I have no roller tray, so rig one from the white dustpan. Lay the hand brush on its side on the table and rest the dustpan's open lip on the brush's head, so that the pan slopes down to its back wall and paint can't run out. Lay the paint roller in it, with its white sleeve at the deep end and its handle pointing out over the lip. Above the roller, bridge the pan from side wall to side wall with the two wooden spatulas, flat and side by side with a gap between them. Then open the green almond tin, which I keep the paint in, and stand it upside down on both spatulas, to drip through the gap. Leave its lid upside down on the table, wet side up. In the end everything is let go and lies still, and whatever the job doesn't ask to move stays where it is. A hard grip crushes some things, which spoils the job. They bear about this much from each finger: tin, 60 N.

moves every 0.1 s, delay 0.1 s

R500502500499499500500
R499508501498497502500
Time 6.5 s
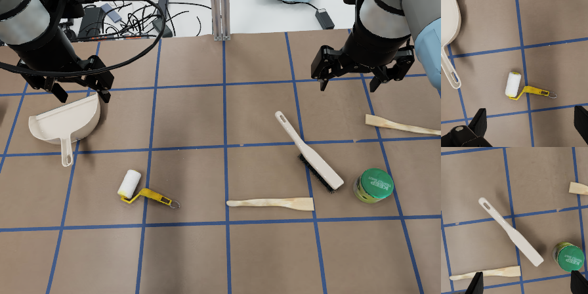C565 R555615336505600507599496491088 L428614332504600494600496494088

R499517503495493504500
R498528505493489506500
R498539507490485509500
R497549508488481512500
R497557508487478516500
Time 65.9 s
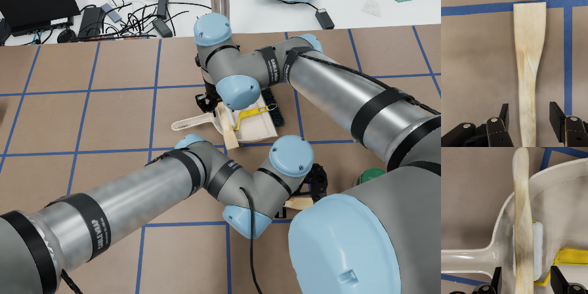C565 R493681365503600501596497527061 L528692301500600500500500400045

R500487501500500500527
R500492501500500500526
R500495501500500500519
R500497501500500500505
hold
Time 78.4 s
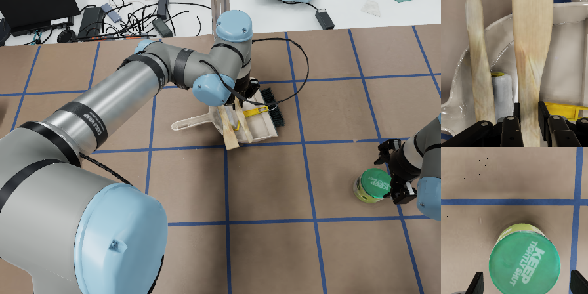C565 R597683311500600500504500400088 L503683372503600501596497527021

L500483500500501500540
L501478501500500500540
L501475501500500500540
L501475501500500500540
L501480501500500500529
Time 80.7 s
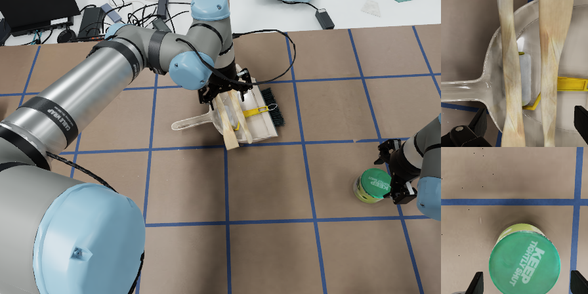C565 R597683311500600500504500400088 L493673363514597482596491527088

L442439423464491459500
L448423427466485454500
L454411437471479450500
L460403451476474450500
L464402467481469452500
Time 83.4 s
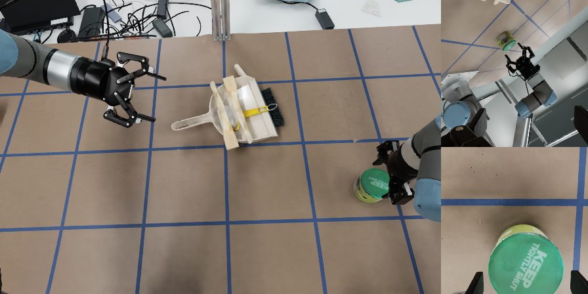C565 R597685311501600500504500400088 L465623337594527480532443575088

R500507499
R500507499
R500506499
R500505499
R500505500
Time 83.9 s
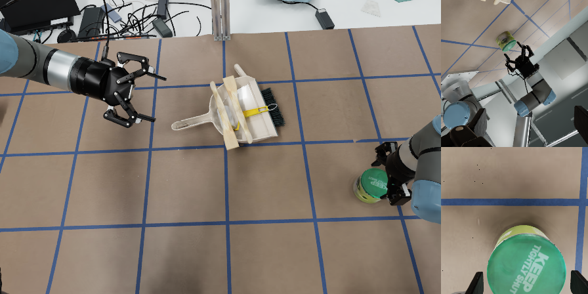C565 R597687311501600500504500400088 L465623337594527480532443575088

R500505500
R500505500
R500505499
R499505499
R499505499
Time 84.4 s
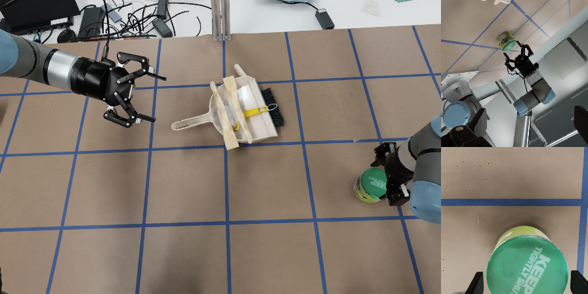C565 R597688311501600500504500400088 L465623337594527480532443575088

R499505499
R500505499
R500505499
R500504500
R500503500
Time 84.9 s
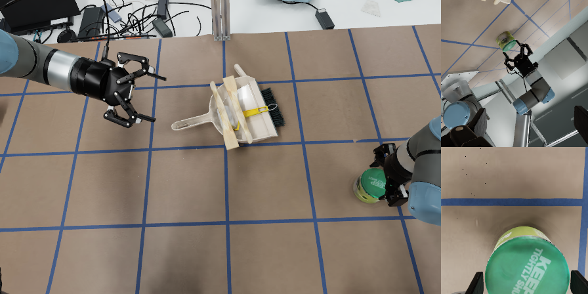C565 R597689311501600500504500400088 L465623337594527480532443575088

hold
hold
hold
hold
R499500499500500500460
R499500499500500500460
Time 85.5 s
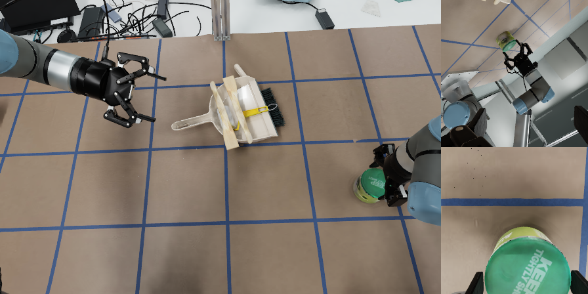C565 R597690311500600500504500400088 L465623337594527480532443575088

R500500499500500500460
R500499500
R500495500500500500460
R500490500500500500460
R500486500500500500460
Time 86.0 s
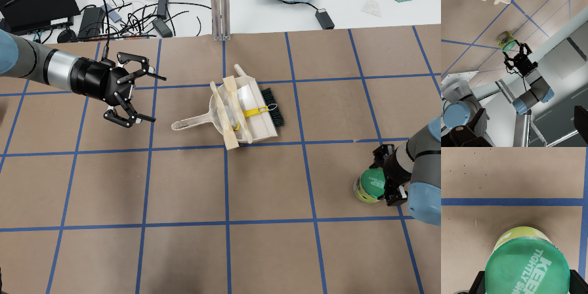C565 R597689310500600500504500400083 L465623337594527480532443575088

R500483501
R500482501
R500481501
R501485501
R501489501
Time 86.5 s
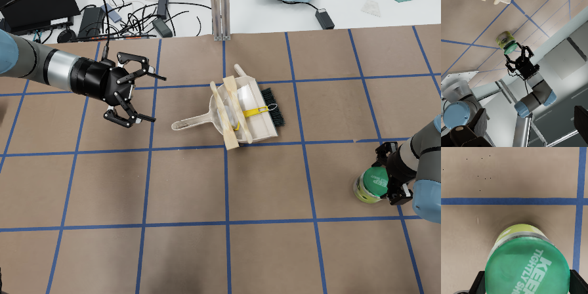C565 R597684310500600500504500400083 L465623337594527480532443575088

R501493501
R501496501
R501498501
hold
hold
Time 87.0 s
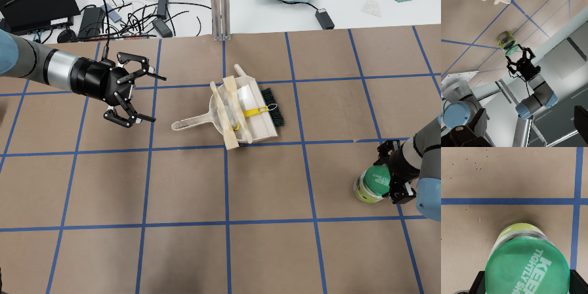C565 R597683311500600500504500400083 L465623337594527480532443575088

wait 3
R498500503501500500490
R492499513504498501490
R483496527508496501490
R471492544514492502490
R457486561520489502490
R440479575525485503490
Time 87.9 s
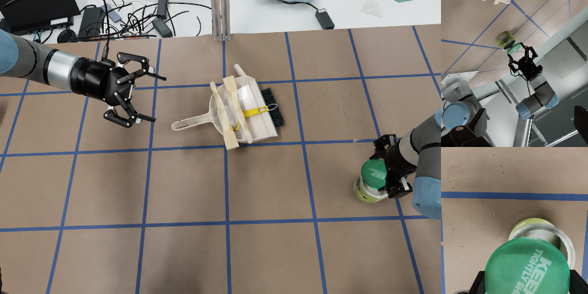C565 R591681320499599510509511401083 L465623337594527480532443575088

R422471584530482505490
R403462588534478507490
R419469568527482506490
R405461565529480508490
R390454559531477510490
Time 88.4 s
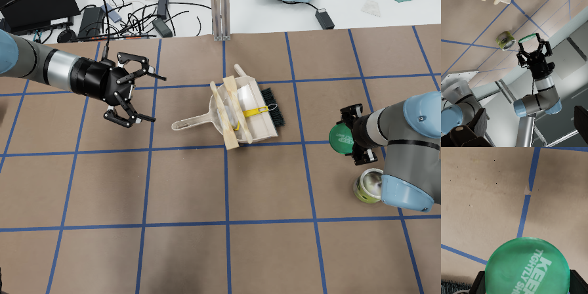C565 R569673342490592537525538411083 L465623337594527480532443575088

R409462544525482508490
R391453539528478510490
R376445529530475512490
R398455520524479510490
R384447510526476512490
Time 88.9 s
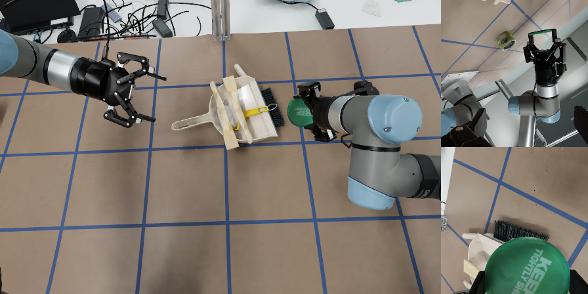C565 R537659355470576557537565434083 L465623337594527480532443575088

R375442498527473513490
R399453494522479511490
R391448483523476512490
R389447471524475513490
R386445460524473513490
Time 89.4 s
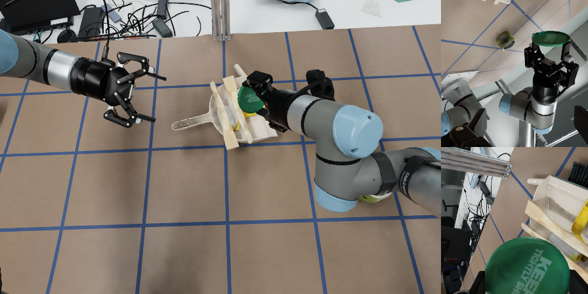C565 R505643354447556564541583462083 L465623337594527480532443575088

R411457465519479511490
R418460460518480510490
R428465459516482509490
R437469460514483508490
R451476466511487507490
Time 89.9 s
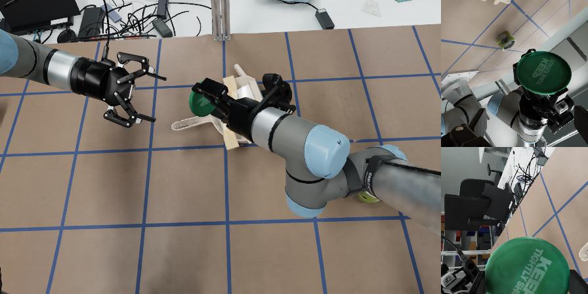C565 R478630342428536559537592489083 L465623337594527480532443575088

R467484476507491505490
R481491485504495503490
R490496492502497502490
R495498496
R497499497
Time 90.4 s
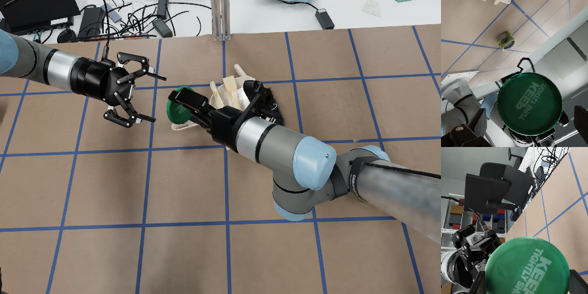C565 R470626337422529555533594498083 L465623337594527480532443575088

R498500498
hold
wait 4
L505501499
L509502498
L509502498
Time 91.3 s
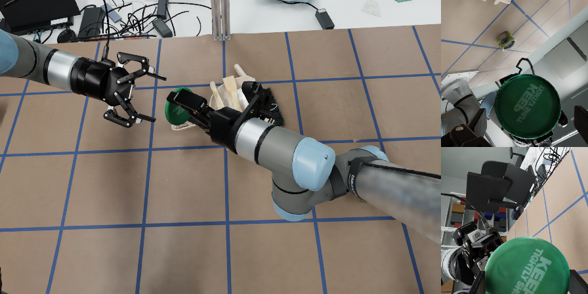C565 R470626336422529555533594498083 L465623337594527480532443575088

L511503498
L512503498
L512503498
L512503498
L512503498
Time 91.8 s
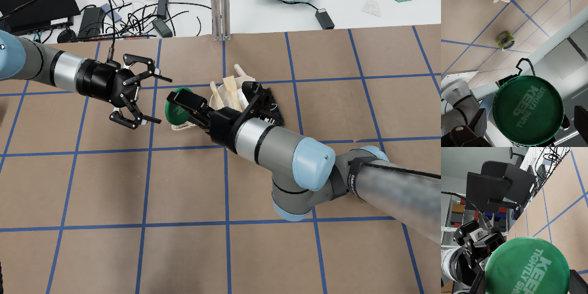C565 R470626336422529555533594498083 L469624336594527480532443575088

L512503498
L511503498
L510503498
L509503498
L508502498
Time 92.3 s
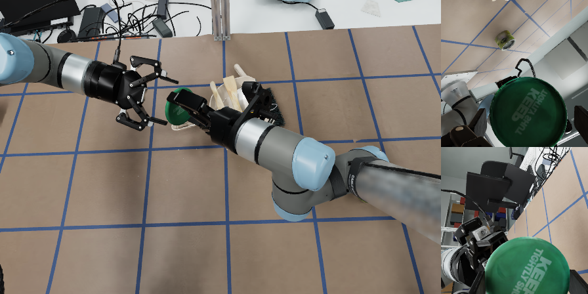C565 R470626336422529555533594498083 L472625336594527480532443575088

L507502498
L507502498
L506502499
L505502499
L505501499
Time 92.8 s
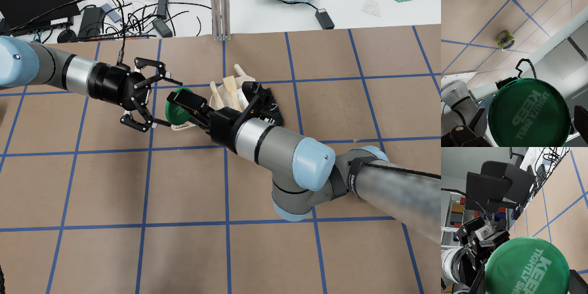C565 R470626336422529555533594498083 L473625335594527480532443575088

L505501499
L505501499
L505501499
L504501499
L504501499
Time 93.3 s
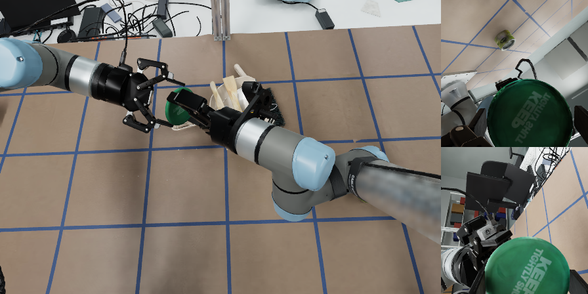C565 R470626336422529555533594498083 L475625335594527480532443575088

L504502499
L505502499
L505502499
L505501499
L504501500
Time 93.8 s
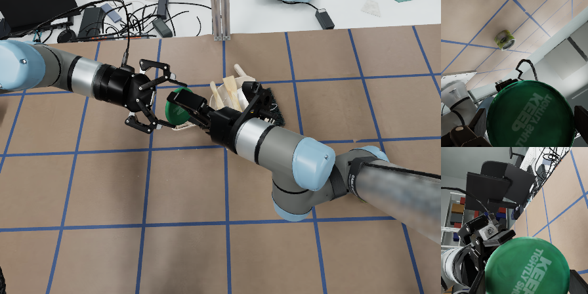C565 R470626336422529555533594498083 L476626335594527480532443575088

L502500500
hold
hold
hold
L501500500500499500460
L501500500500499500460
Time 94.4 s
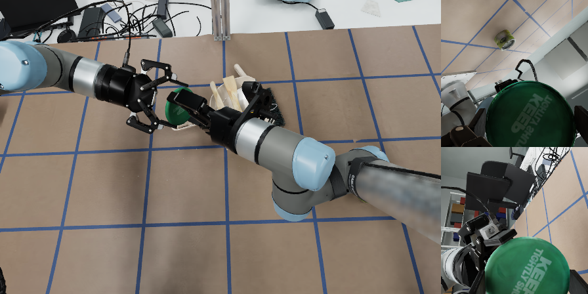C565 R470626336422529555533594498083 L476626335594527480532443575088

L501500500500500500460
hold
L500500500500500500460
L500500500500500500460
L500500500500500500460
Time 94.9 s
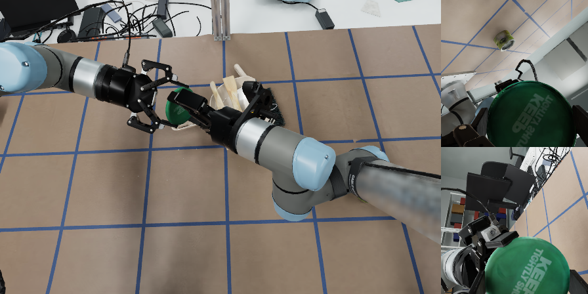C565 R470626337422529555533594498083 L476626335594527481532443576084

hold
R499500500500500500514
R499500500500500500505
R502499498500500500505
R504498496500500500505 L499499500
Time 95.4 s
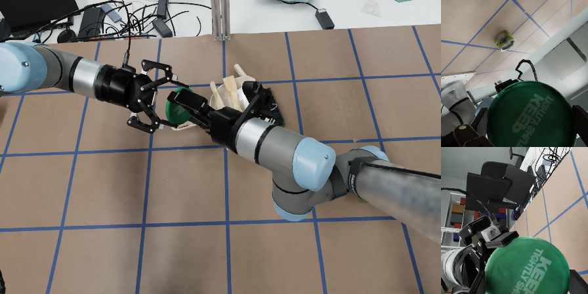C565 R470626337422529555533594498083 L476626335594527481532443576084

R506498495500500500505 L498499500
R507498494 L498499500
R508498495 L496499500
R508498495 L495499501
R507498495 L494499501
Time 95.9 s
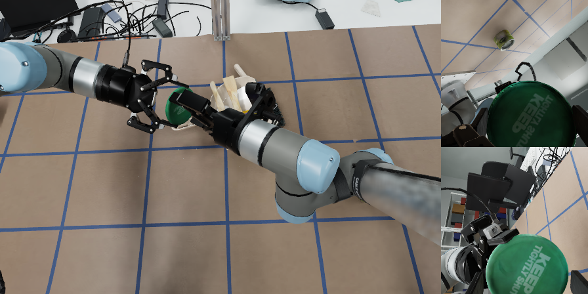C565 R472625335422529555533594498088 L476626335594527481532443576084

R507499496 L494499502
R506499496 L495499502
R505499496 L495499502
R504500497 L496500501
R504500497 L495500501
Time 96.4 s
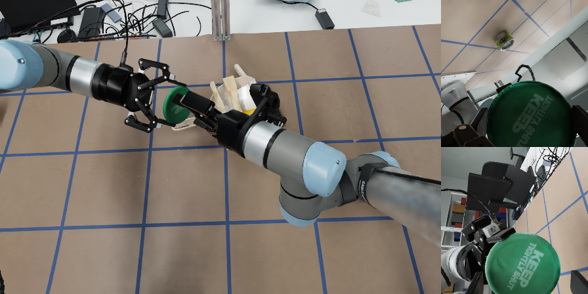C565 R473624334422529555533594498088 L475625335594527481532443576084

R504500498 L495500501
R504500498 L495500501
R504500498 L495500501
R504500498 L495500501
R504500498 L495500502
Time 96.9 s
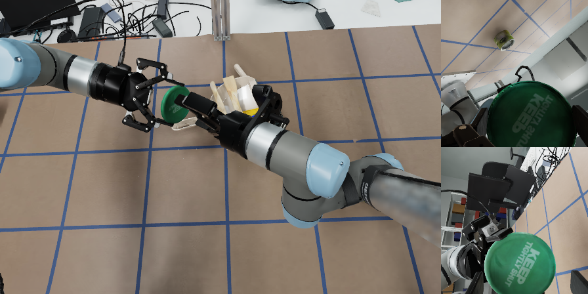C565 R475624333422529555533594498088 L474625335594527481532443576084

R504500498 L495500502
R504500497 L495500502
R504500497 L495500502
R504500497 L495500501
R503500498 L495500501
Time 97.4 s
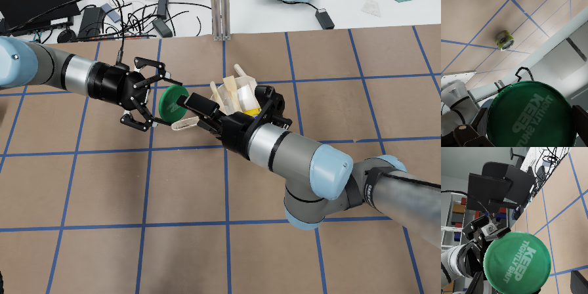C565 R475624332422529555533594498088 L473624335594527481532443576084

R502500499 L496500501
L497501501
L497501501
L498501501
hold
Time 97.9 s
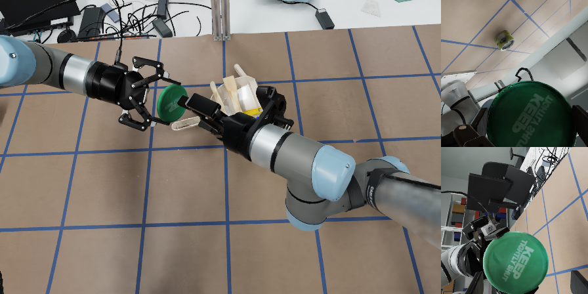C565 R476624332422529555533594498088 L472624336594527481532443576084

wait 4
R503503502499501499500
R512511509496505497500
R525524518493511494500
R543540527488518491500
R563556534484525486500
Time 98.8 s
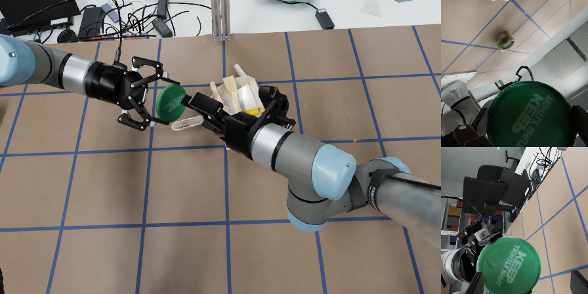C565 R480627335426533558536593492088 L472624336594527480532443576084

R585572536480531482500
R606586531477536478500
R587569522481529482500
R601575512479532478500
R615579499477534474500
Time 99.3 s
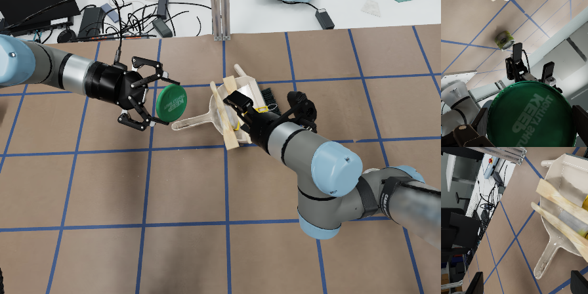C565 R508651345459560568546578458088 L472624336594527481532443576084

R594563495482527479500
R611567483479529474500
R622565469477530471500
R599551471481524476500
R611549459479526472500
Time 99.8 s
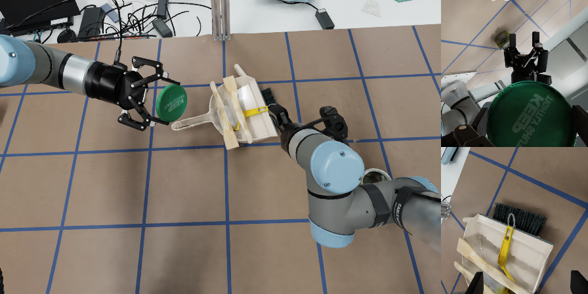C565 R541671340498581559546553429088 L472624336594527481532443576084

R615543447478526470500
R592532455483520475500
R597526447481520473500
R595519442481519472500
R594513438480518471500
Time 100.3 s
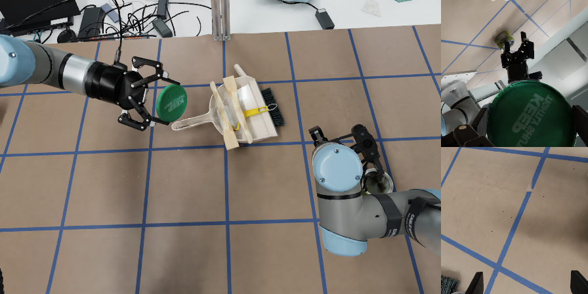C565 R572681326534586539539524411088 L472624336594527481532443576084

R587507439481516472500
R572501446484513476500
R553498459488509481500
R534497473492506488500
R519498484495503493500
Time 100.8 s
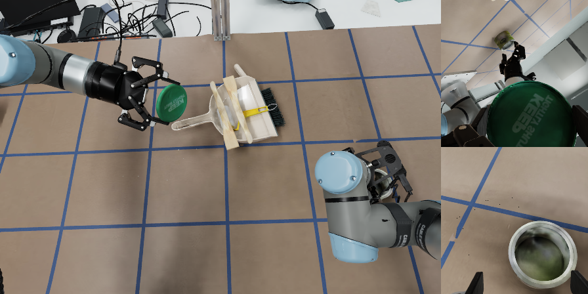C565 R591682312556580521531503405088 L472624336594527481532443576084

R510499492498502496500
R505499496
R502500498
hold
hold
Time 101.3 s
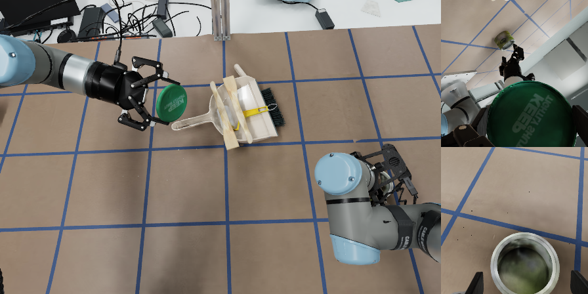C565 R594682310559578518529500404088 L472624336594527481532443576084

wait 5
L499502501502500500490
L496507504505501500490
L492515510511502501490
L486525517518504502490
L480536524525506503490
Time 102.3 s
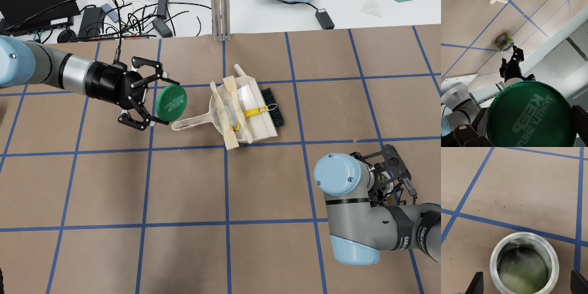C565 R594682310559578518529500404088 L470627338594529481534437570084

L474546532532508505490
L468555538539510506490
L462562544544512508490
L457568549549513509490
L452573554552515511490
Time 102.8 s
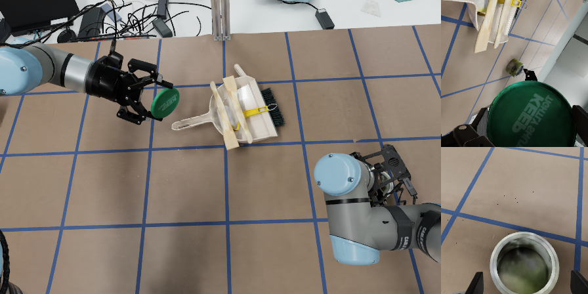C565 R594682310559578518529500404088 L462641347590541485543419541084

L447576557555517513490
L443578559556518515490
L440578560557519518490
L438576560556520520490
L436572559555521521490
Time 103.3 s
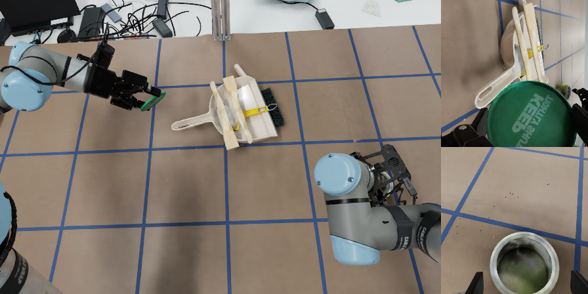C565 R594682310559578518529500404088 L446664365581559499558420483084

L436568557553521523490
L436562554550520524490
L438556551547519524490
L441550546543518524490
L446543541539516523490
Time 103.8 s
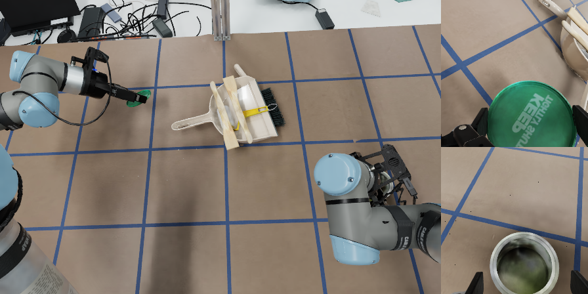C565 R594682310559578518529500404088 L427683381566572519564458436084

L451537535533514521490
L458530528528512519490
L466523522522510515490
L475517515516507511490
L484511509510505507490
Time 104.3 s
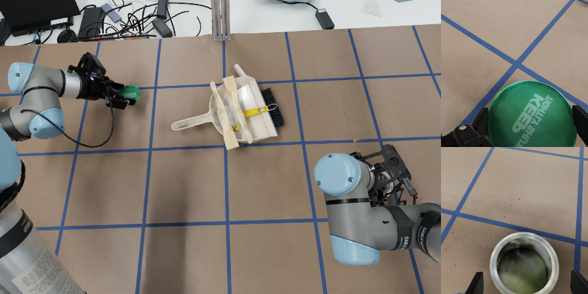C565 R594682310559578518529500404088 L414692391555576534559494420084

L491507505505502504490
L495505502503501502490
L497503501
L498503500
L499502500
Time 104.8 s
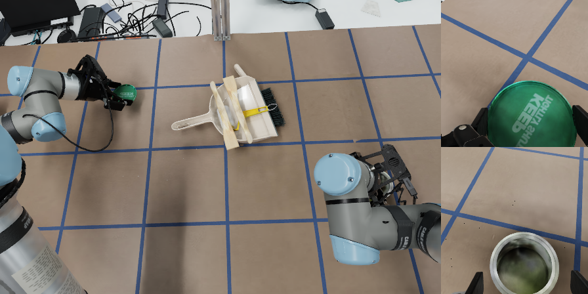C565 R594682310559578518529500404088 L412693392553576537557500418084

hold
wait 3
L500507500
L500521500
L500528500
L500525500
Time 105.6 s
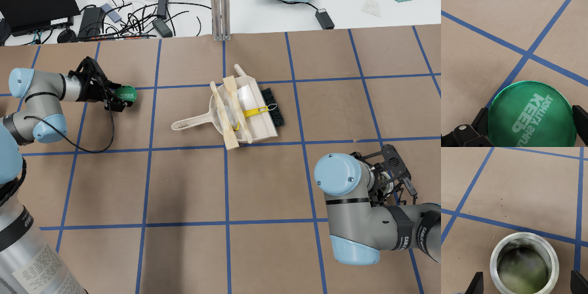C565 R594682310559578518529500404088 L412696392553576537558500418084

L500518500
L500510500
L500505500
hold
hold
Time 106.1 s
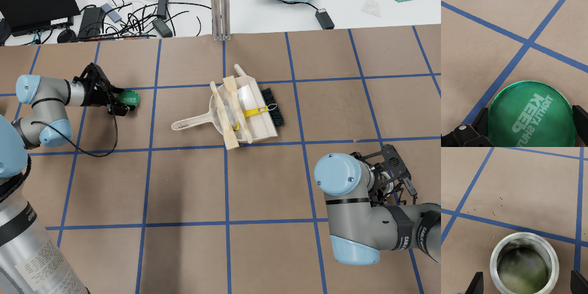C565 R594682310559578518529500404088 L412701392553576537558500418084

hold
L500498500
L500498500
L500498500
L500498500
L500498500
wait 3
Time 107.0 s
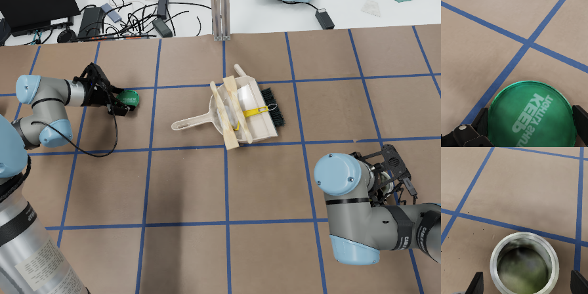C565 R594682310559578518529500404088 L412701392553576537558500418084

hold
L500500500500500500514
hold
L500495500
L500490500
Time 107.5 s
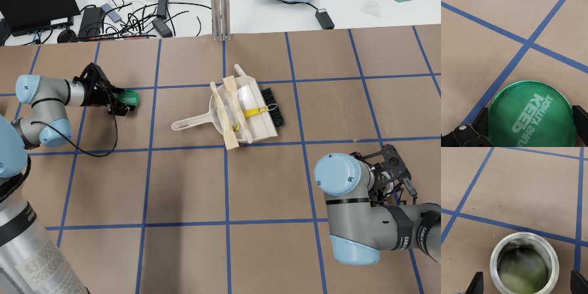C565 R594682310559578518529500404088 L412701392553576537558500418084

L500485500
L500481500
L500479500
L500478500
L500483500
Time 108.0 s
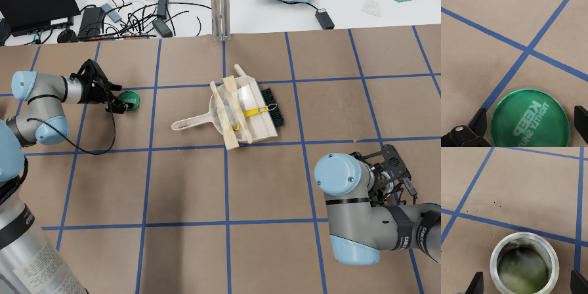C565 R594682310559578518529500404088 L412696392553576537558500418088

L500488500
L500493500
L500497500
hold
hold
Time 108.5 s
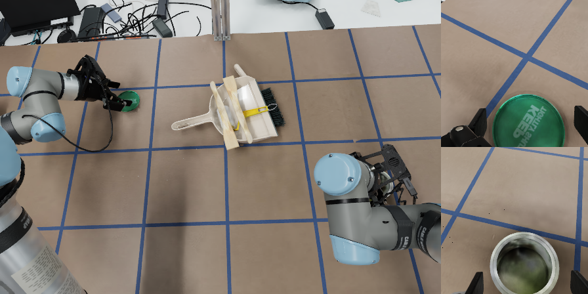C565 R594682310559578518529500404088 L412693392553576537558500418088

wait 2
L502498499498499499500
L507490494495497496500
L514478487489493491500
L524462477482488484500
L534447467474484478500
L542433457466479473500
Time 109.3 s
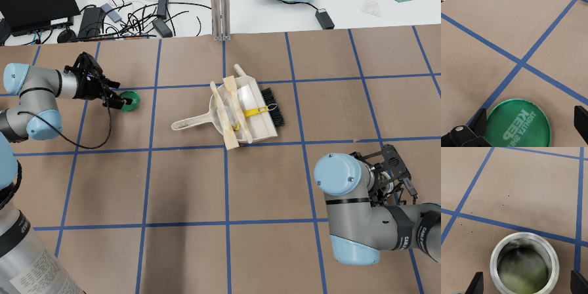C565 R594682310559578518529500404088 L415687388558575533563486423088

L549420448460476469500
L555410440454473467500
L558403434450472466500
L545424448461479474500
L545423446459479475500
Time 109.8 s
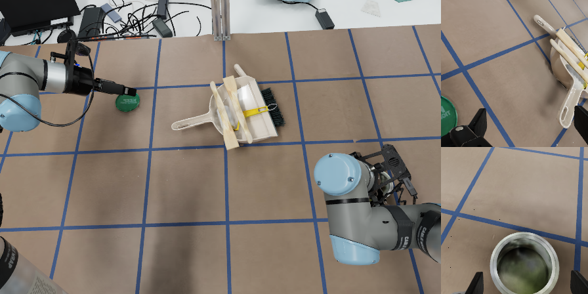C565 R594682310559578518529500404088 L430661372574564520566437458088

L545422445458479475500
L546419442455478475500
L546419441455478475500
L542426446458480478500
L535438454464484481500
